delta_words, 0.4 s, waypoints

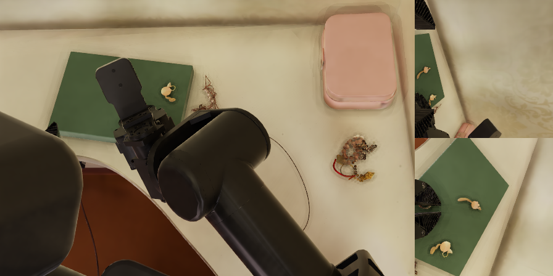R -189 822 370, -29 75 60, 90 0 44, 9. L -308 680 330, 49 30 82, 86 -2 -51, 105. Camera 870, -8 93 37, 100 9 0

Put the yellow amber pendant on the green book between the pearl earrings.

R left 1 up 56 away 1 tipleft 1 open 13
